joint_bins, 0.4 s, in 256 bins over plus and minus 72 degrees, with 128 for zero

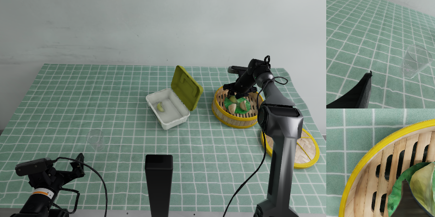R joints -6 138 -124 10 65 -9, 547 -320 49, 26 13 -96, 3 -99 -12, 34. L joints 1 0 -1 3 27 -18, 171 307 130, 92 3 -39, 12 -97 22, 100. Camera -128 -4 739, 65 1 -76, 1 -100 1

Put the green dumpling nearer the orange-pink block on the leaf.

127 115 135 129 127 126 87 128 128 128 128 128 128 255
